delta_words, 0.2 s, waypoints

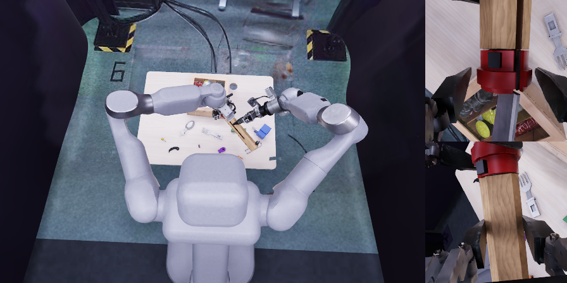R 124 1182 479, -78 62 -14, 42 66 62, 40. L 68 1172 526, 21 96 17, -76 27 -60, 66. Camera 1374, 0 95 30, 100 0 0

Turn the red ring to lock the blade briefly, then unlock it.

R right 0 tipaway 0 close 40 L right 1 down 4 tipaway 0 open 1
